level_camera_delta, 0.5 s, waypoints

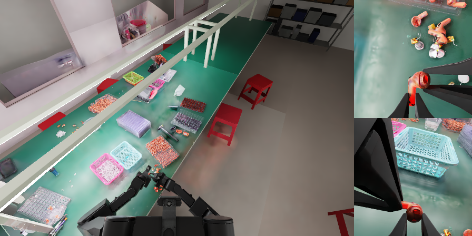R -174 1150 465, -84 18 51, 47 -20 86, 13. L -204 1142 454, 14 78 60, 86 20 -46, 6. Camera 1215, 1 75 66, 100 -1 0

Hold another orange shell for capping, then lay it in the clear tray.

R497500502500500500498 L501500500500501500495
